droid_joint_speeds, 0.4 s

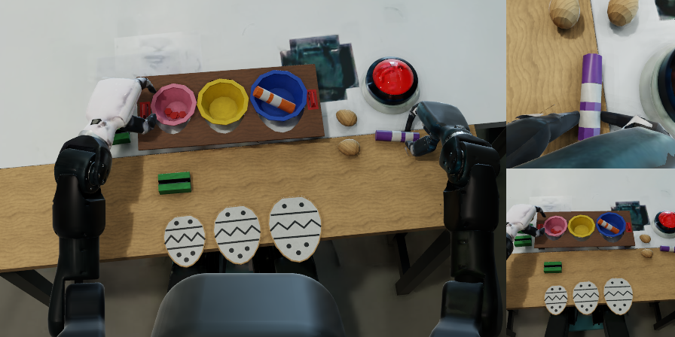R joints -39 -25 -3 26 -52 3 47, 566 -299 14, 3 50 -87, 100 -3 1, 19, tips -30 105 170, -35 145 182, -33 98 111, -53 109 113, -68 107 107. L joints -41 17 5 16 62 -8 -32, 577 195 112, 5 -33 -94, 98 -16 11, 50, tips -27 122 120, -20 199 117, -5 129 78, 15 132 75, 29 136 74. Camera 20 3 1215, 37 0 -93, 0 -100 0

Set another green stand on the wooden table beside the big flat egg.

[-0.01, -0.01, -0.01, 0.01, 0.01, -0.01, 0.00, 1.00, 0.000, 0.000, 0.000, 0.000, 0.000, 0.000, 0.000, 0.000, 0.000, 0.000, 0.000, 0.000, 0.000, 0.000, 0.000, 0.21, 0.28, 0.20, 0.54, -0.42, -0.34, 0.49, 0.10, 0.000, 0.000, 0.000, 0.000, 0.000, 0.000, 0.000, 0.000, 0.000, 0.000, 0.000, 0.000, 0.000, 0.000, 0.000]
